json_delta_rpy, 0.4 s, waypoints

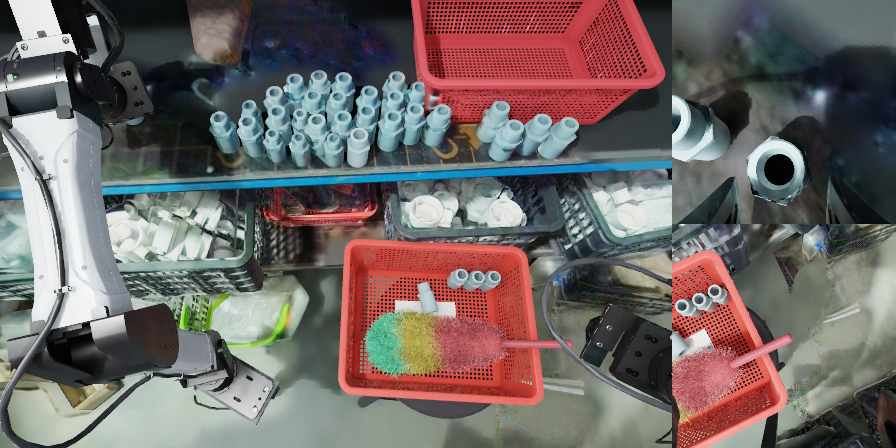R 276 -270 303, 48 0 -88, 0 -100 0, 98. L 263 489 332, 42 51 -75, 77 -64 0, 44. Camera 46 10 800, 37 20 -91, 47 -88 0

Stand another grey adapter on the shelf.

{"right": {"position": {"x": 0.0, "y": 0.1, "z": 0.1}}, "left": {"position": {"x": -35.2, "y": -42.1, "z": 51.4}, "rotation": {"roll": 4.4, "pitch": -3.4, "yaw": -1.6}, "grip": 0.47}}
